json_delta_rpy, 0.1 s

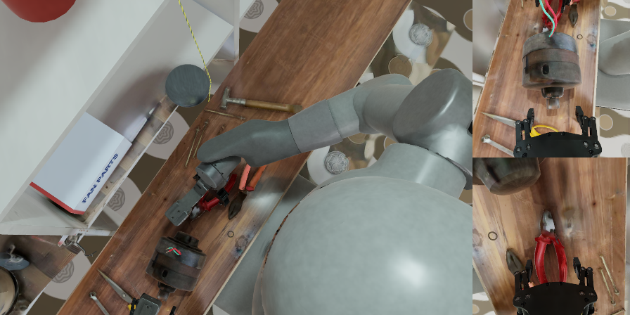R 278 -25 48, 3 17 -98, 99 -15 1, 70. L 225 274 118, 11 -57 -82, -98 -19 0, 70. Camera 156 39 1238, 9 -14 -98, -84 -55 0

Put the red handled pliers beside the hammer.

{"right": {"position": {"x": 0.0, "y": 0.9, "z": -7.4}}}
